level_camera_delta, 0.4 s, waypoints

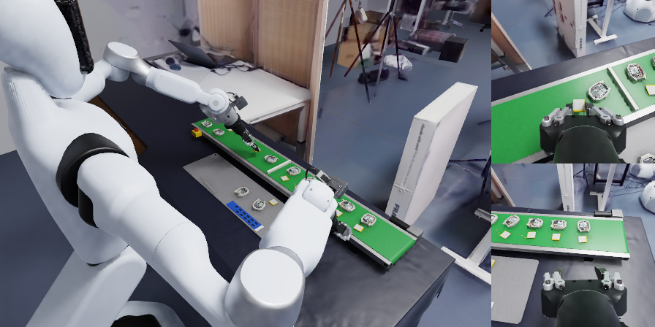R 273 728 685, 43 79 44, 71 0 -70, 65. L 50 759 1181, 54 82 20, 34 1 -94, 24. Camera 854, 0 58 82, 100 -1 0

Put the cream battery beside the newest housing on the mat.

R500500500500500500501 L478500385500508500485
